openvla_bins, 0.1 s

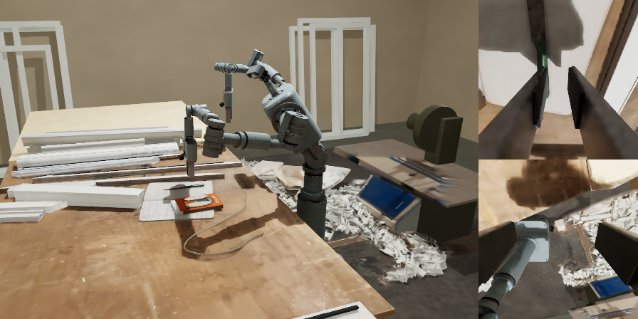R -63 -248 2589, 0 94 34, 4 -34 94, 87. L -231 68 2018, -1 94 35, -29 -34 90, 22. Base. Head 24 58. Camera 830, 0 -94 -34

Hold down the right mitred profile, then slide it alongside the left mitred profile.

128 128 128 128 128 128 253 128 128 128 128 128 128 61 128 128 128 128 128
